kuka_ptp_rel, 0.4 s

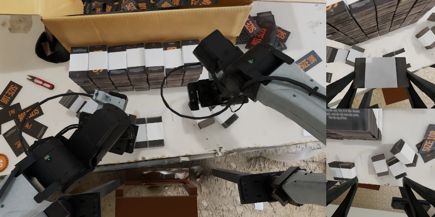R joints 33 94 75 -65 -2 31, 259 -134 130, 7 8 -99, 5 -100 -8, 97. L joints -49 70 52 -47 -14 -26, 214 122 146, 44 -15 -88, -35 -94 -1, 89. Camera 115 10 707, 22 -2 -97, -11 -99 0

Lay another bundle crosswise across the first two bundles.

R: PTP_REL {A1 -9.02, A2 -1.98, A3 -2.51, A4 1.23, A5 -1.69, A6 7.42}
R: GRIP(98.2)
L: PTP_REL {A1 -10.04, A2 12.00, A3 5.07, A4 0.68, A5 -8.01, A6 -16.51}
L: GRIP(75.5)
